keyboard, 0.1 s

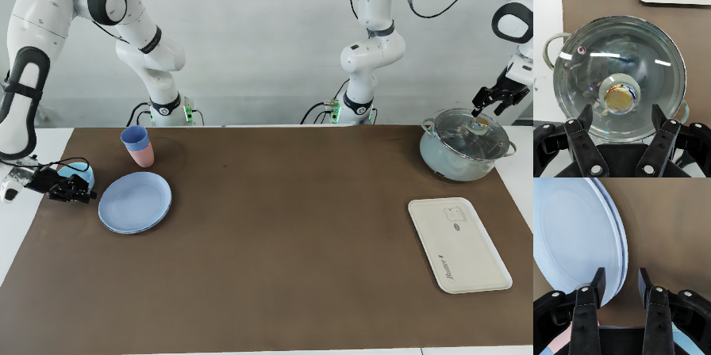R -531 834 518, 56 82 9, -82 57 -7, 36. L 708 673 746, -2 100 2, -99 -2 -13, 74. Camera 899, 2 81 59, 100 -2 0

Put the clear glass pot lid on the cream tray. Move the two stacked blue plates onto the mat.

-
